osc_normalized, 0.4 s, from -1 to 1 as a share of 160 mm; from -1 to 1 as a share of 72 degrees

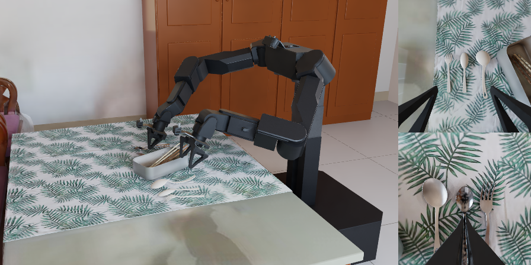R 593 -169 23, 41 -5 -91, 1 -100 5, 4. L 563 257 127, 49 0 -87, 1 -100 1, 98. Camera 1042 1681 782, -33 -88 -34, -94 35 0

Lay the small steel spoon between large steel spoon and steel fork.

[0.001, 0.000, -0.020, -0.002, 0.007, -0.005, 0.41, 0.000, 0.000, 0.000, 0.000, 0.000, 0.000, -1.00]
